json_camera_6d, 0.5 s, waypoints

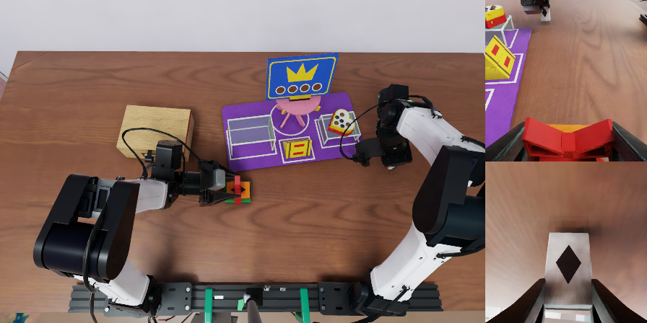R 421 -11 793, 48 36 80, 0 -91 41, 29. L -18 62 735, 96 7 26, 3 94 -35, 50. Camera 793, 1 -35 -94
{"right": {"position": [0.421, -0.011, 0.793], "rotation": [-0.878, 0.199, 0.435, -0.005, -0.913, 0.408], "gripper": 0.029}, "left": {"position": [-0.018, 0.062, 0.735], "rotation": [0.268, -0.343, -0.900, 0.027, 0.937, -0.349], "gripper": 0.050}}

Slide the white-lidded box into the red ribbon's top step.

{"right": {"position": [0.424, -0.030, 0.776], "rotation": [-0.874, 0.172, 0.454, -0.005, -0.938, 0.347], "gripper": 0.000}, "left": {"position": [-0.017, 0.062, 0.736], "rotation": [0.279, -0.356, -0.892, 0.024, 0.931, -0.364], "gripper": 0.008}}
